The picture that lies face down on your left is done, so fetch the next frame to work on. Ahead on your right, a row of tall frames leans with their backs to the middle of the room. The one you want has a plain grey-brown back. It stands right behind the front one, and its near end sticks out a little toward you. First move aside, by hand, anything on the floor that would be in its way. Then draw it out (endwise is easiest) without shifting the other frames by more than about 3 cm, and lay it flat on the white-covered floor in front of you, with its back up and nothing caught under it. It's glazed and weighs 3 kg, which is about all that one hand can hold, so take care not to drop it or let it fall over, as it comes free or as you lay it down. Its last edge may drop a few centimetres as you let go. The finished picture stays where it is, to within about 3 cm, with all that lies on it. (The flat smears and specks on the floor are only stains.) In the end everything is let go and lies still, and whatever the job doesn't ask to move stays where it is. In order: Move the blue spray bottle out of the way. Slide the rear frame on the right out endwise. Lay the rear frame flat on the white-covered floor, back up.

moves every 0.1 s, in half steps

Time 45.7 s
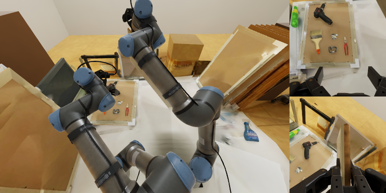C547 R485571449480565573579467552017 L440634379501587549600501495088

R474496490
R474496490504502501490
R475492488
R475494488504500501490
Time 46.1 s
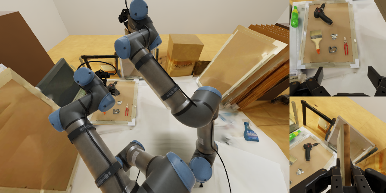C547 R480571447480564574580467550017 L440634379501587549600501495088

R477492489
R477494489504500501490
R479490487
R477494487
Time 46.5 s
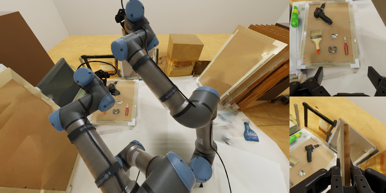C547 R475570445479563575580466550017 L440634379501587549600501495088

R479492487504502501490
R477494489
R477494489
R479490487504500501490
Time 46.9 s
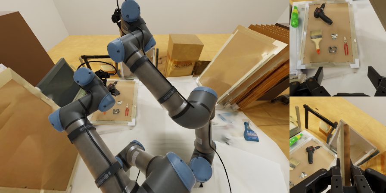C547 R471569443480562576580466549017 L440634379501587549600501495088

R479494487
R481492488
R482488486503500503490
R481492488
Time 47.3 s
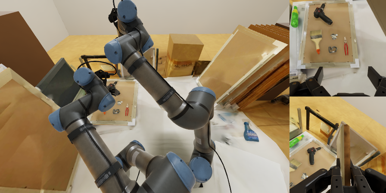C547 R468568440479561577580466549017 L440634379501587549600501495088

R481494488
R485488488
R484490487501500503490
R483492489
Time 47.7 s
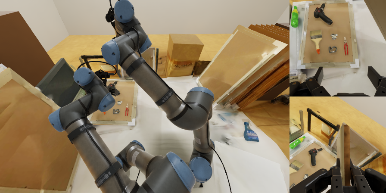C547 R465567439478560577581467549017 L440634379501587549600501495088

R483492489503500503490
R485490488
R484490487
R486488486503500503490
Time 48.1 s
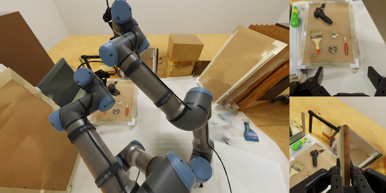C547 R462566436477559577581467549017 L440634379501587549600501495088

R485488488
R487494489
R489490489501500503490
R487492489
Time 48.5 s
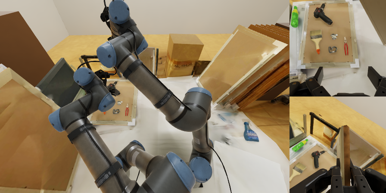C547 R460565434476558578581468549017 L440634379501587549600501495088

R487490489503500503490
R487490489
R487492489503500503490
R490488487
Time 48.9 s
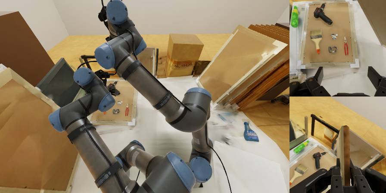C547 R457564433475557578581469549017 L440634379501587549600501495088

R488490487
R490488487501500503490
R489490489501498503490
R487492489
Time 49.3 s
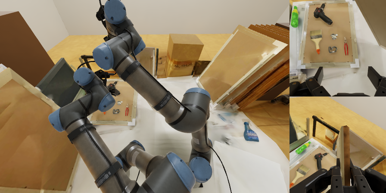C547 R455563431474556578582469549017 L440634379501587549600501495088

R487492489501498503490
R488490487503500503490
R489492489
R490490487503500503490
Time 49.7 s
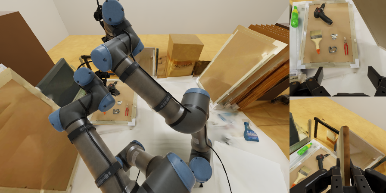C547 R453562429473555579582470549017 L440634379501587549600501495088

R492488486
R490492487500500504490
R491490486
R491488486
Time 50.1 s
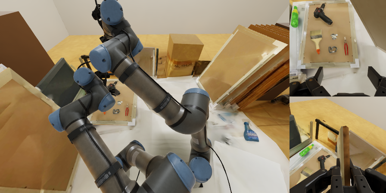C547 R451561426471555579582472550017 L440634379501587549600501495088

R488490487501498503490
R489490489
R489494489
R491492486501500503490
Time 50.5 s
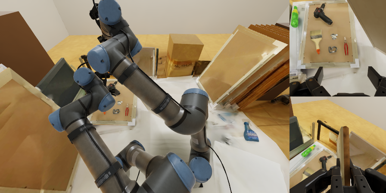C547 R449560424470554579582472550017 L440634379501587549600501495088

R491492486
R489492485503498503490
R491490486
R490492487
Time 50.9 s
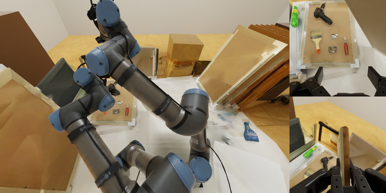C547 R447560422469553579582473551017 L440634379501587549600501495088

R491490486
R490492487501500503490
R488494487
R490494487
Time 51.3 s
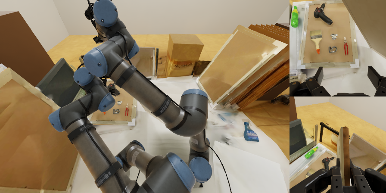C547 R445558420468553579582474551017 L440634379501587549600501495088

R491492486501500503490
R490494487
R491492486503500503490
R495492490
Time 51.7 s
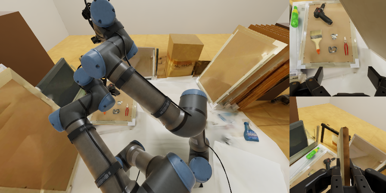C547 R443558418467552579582474551017 L440634379501587549600501495088

R495494491
R495492491
R495492490
R495496491502498501490
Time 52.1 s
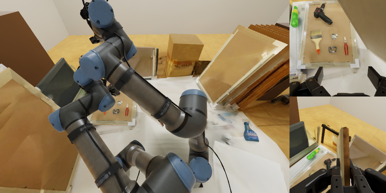C547 R442557416467551579582474551017 L440634379501587549600501495088

R494496493
R495496491
R497496492
R498496493
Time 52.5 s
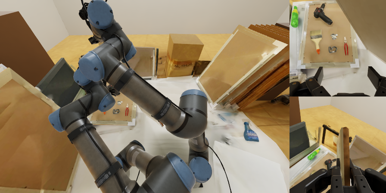C547 R441557415466551579581474552017 L440634379501587549600501495088

R498496493
R497496492501500503490
R498494495
R498494495
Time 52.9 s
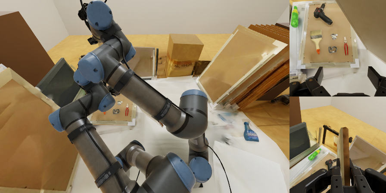C547 R440557414465550579582475552017 L440634379501587549600501495088

R500494496
R498496495
R500496496
R498494493
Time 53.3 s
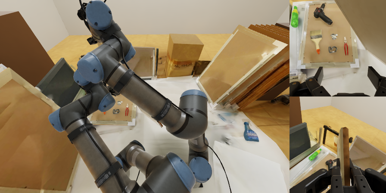C547 R439557413465550579582475552017 L440634379501587549600501495088

R498494495
R498494495
R497496497
R498498495
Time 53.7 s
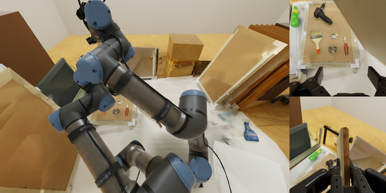C547 R439556413465550579582475552017 L440634379501587549600501495088

R498498495
R500498496
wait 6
R506496500499500502490
R510496502
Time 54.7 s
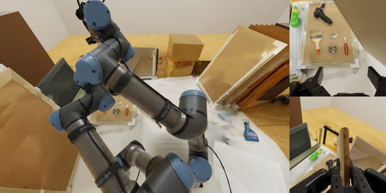C547 R439556412465550579582475552017 L440634379501587549600501495088

R514494503
R513496505499500502490
R515496506
R517496505499500504490
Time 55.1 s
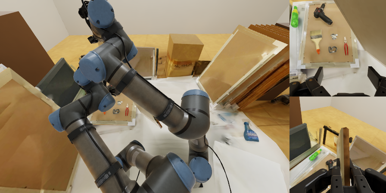C547 R441556413465550579582476552017 L440634379501587549600501495088

R521494506497502503490
R528494507496502505490
R521496506
R521498506
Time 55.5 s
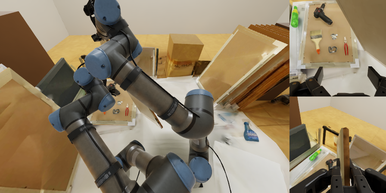C547 R446554413464550579583479552017 L440634379501587549600501495088

R523498507497500501490
R531496510495502502490
R531496510495502502490
R531498510495502502490
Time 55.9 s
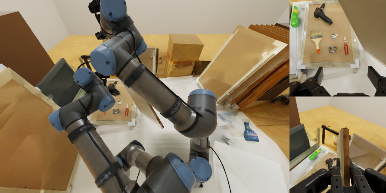C547 R450553415464552578584481551017 L440634379501587549600501495088

R531498508
R531498508497502503490
R529498507497502503490
R529500509495502502490
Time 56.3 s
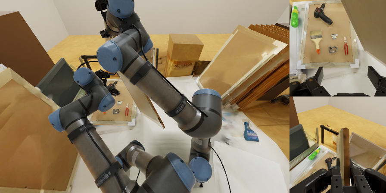C547 R457552416464552577585484551017 L440634379501587549600501495088

R531500508495500502490
R533500509
R531500508497502503490
R520502508
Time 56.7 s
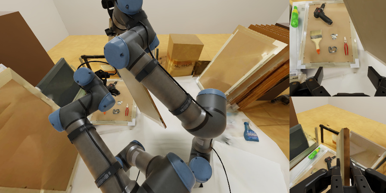C547 R462551417464553576585486550017 L440634379501587549600501495088

R523502507495502502490
R526502506
R531502508495500502490
R531502508497502503490
